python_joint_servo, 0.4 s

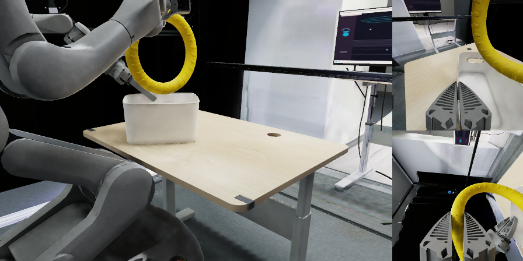R joints -83 -6 -8 -133 112 -33 -36, 504 79 426, 68 73 -4, 1 -6 -100, 35. L joints 78 57 9 -117 -49 43 -9, 536 191 132, 60 -44 -67, -57 -82 4, 4. Camera -164 -785 353, 66 69 -28, 72 -69 0
right.servo_j([-1.443, -0.110, -0.133, -2.328, 1.957, -0.568, -0.634])
right.gripper.move(0.035)
left.servo_j([1.353, 0.986, 0.161, -2.046, -0.848, 0.752, -0.164])
left.gripper.move(0.004)

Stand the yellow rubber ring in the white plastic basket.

right.servo_j([-1.459, -0.069, -0.175, -2.315, 1.907, -0.542, -0.588])
right.gripper.move(0.000)
left.gripper.move(0.000)
